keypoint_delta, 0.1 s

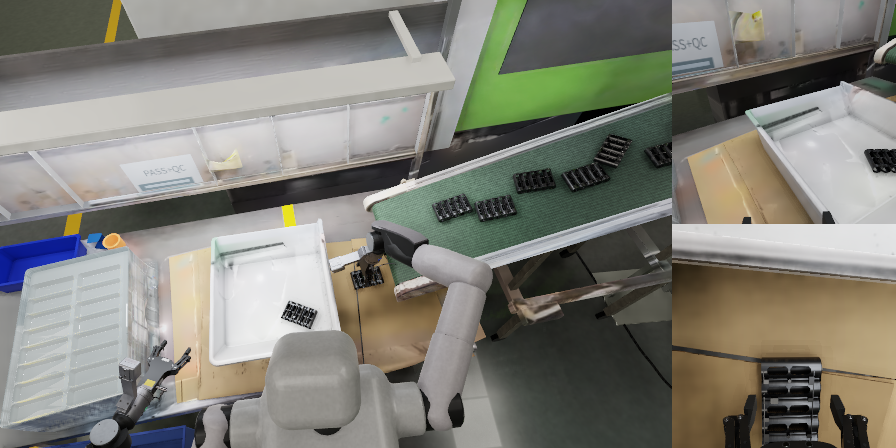R 75 1265 599, -15 99 4, -23 -7 97, 70. L -479 1127 302, 25 37 90, 96 4 -29, 70. Camera 1334, -1 84 54, 100 1 0

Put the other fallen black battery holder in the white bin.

R498515499501500496499500504 L500500500504500498496500501
